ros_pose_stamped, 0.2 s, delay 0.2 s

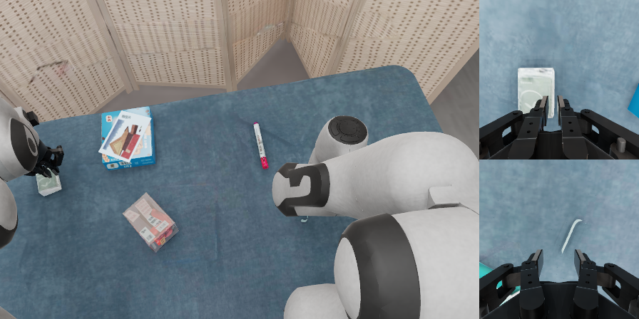R 309 -305 73, 0 0 -100, -12 99 0, 40. L 517 361 58, 1 0 -100, 24 -97 0, 13. Camera 9 -48 999, 42 -9 -90, -20 -98 0
right_pose: {position: {x: 0.3085, y: -0.3052, z: 0.0726}, orientation: {x: 0.061, y: -0.998, z: -0.001, w: 0.001}}
right_gripper: {position: 0.0404}
left_pose: {position: {x: 0.5168, y: 0.3614, z: 0.0579}, orientation: {x: 0.993, y: 0.119, z: 0.003, w: 0.001}}
left_gripper: {position: 0.0130}

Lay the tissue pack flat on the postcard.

right_pose: {position: {x: 0.3084, y: -0.3053, z: 0.0728}, orientation: {x: 0.061, y: -0.998, z: -0.001, w: 0.001}}
left_pose: {position: {x: 0.5116, y: 0.3820, z: 0.0802}, orientation: {x: 0.993, y: 0.121, z: 0.005, w: 0.000}}
left_gripper: {position: 0.0708}
